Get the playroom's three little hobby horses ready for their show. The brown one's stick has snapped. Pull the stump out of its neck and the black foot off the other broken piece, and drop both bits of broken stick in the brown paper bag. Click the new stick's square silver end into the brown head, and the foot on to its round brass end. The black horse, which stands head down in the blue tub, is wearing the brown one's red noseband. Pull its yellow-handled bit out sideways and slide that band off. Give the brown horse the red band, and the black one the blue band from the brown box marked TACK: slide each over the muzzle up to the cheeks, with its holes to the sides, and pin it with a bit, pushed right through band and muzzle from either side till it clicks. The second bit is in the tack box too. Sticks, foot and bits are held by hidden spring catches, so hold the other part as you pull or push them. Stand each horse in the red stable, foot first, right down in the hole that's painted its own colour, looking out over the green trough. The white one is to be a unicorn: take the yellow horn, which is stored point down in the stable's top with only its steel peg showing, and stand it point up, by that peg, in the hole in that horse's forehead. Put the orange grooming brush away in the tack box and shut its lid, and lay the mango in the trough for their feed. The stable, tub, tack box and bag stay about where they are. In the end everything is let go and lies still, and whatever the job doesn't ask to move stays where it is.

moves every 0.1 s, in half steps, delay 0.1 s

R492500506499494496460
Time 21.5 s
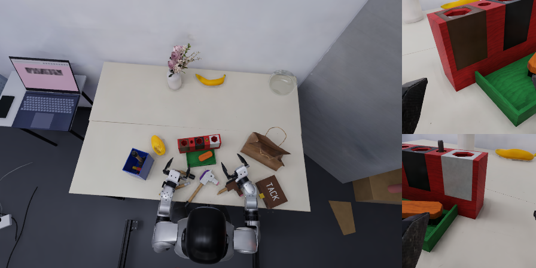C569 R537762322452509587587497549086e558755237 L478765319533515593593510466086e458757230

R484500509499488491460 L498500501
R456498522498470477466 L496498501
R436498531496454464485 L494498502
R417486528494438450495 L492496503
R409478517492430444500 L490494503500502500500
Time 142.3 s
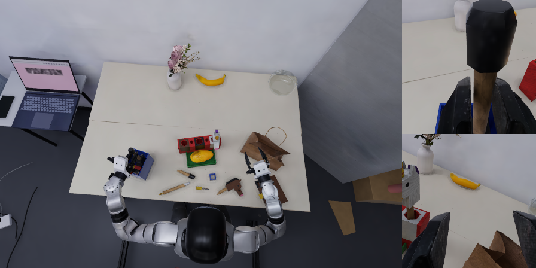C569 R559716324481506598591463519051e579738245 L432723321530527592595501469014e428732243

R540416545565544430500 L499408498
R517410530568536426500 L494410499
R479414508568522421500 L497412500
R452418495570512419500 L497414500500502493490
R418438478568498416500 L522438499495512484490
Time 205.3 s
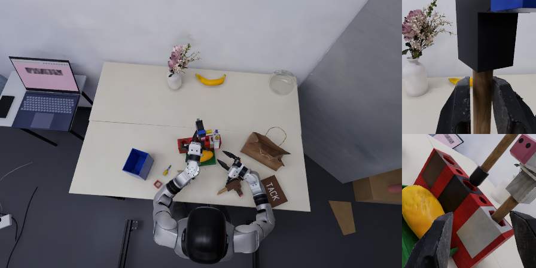C569 R525750322419502559546440565046e571745252 L500725346515486598599498484015e460747272

L503524500
L503528500
L503532500
L508546497503502500490
L509552496506502501490
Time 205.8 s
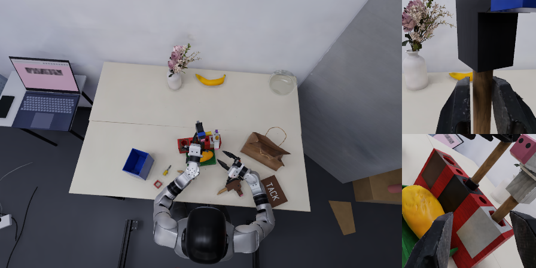C569 R525750322419502559546440565046e571745252 L500732346515485598599498485015e461749269

L511560495508502504490
L513562493509502506490
L511556492509502506490
L511550492509502506490
L510538493508502504490
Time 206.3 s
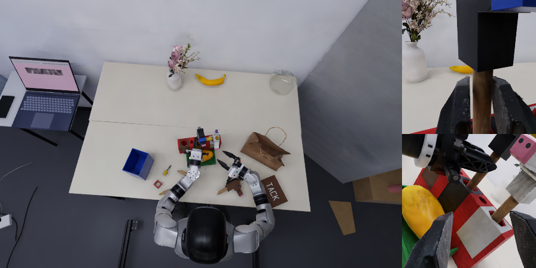C569 R525750322419502559546440565046e571745252 L501745345515481597599502485015e464752266

L508530494507502503490
L506516495
L506506495
L508500497
L506500498
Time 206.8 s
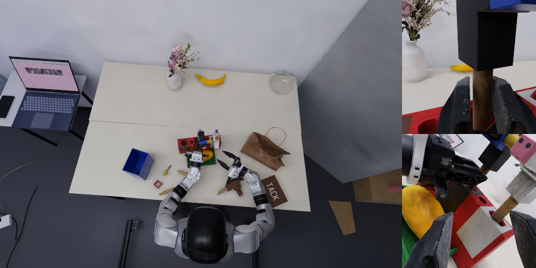C569 R525750322419502559546440565046e571745252 L502749345515478596599504485015e466753265

L506500498
L506500498
L506500498
L506500498
L504500499
L504500499
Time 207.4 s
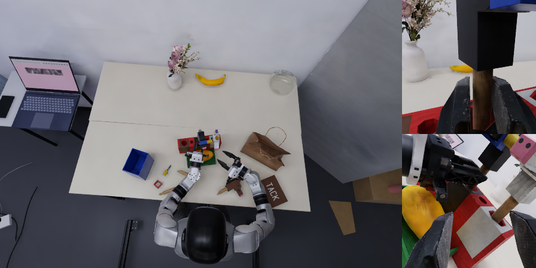C569 R525750322419502559546440565046e571745252 L502749345515478596599504485015e466753265

L504500499
L504500499
hold
R500500500500500500490 L502500499499500498530
R500500500500500500490 L502498499500500500530
R500500500500500500494 L497498500499498498523
L490502503498496501505
